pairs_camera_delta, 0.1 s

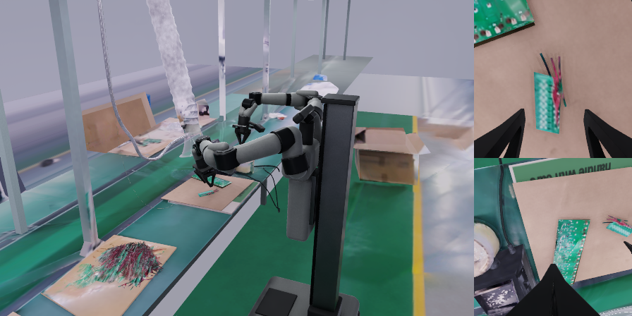R 21 -69 2011, -11 97 19, -53 10 -84, 0. L -132 113 1912, 21 87 45, 53 29 -80, 53. Base. Camera 830, 0 -94 -34

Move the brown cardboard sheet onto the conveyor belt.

R: position x=+0 y=+0 z=+0 rotation rx=+0.0 ry=-0.1 rz=+0.0 | L: position x=+0 y=-1 z=+0 grip=+1 | base forward=+0 left=+0 turn_left=+0.0
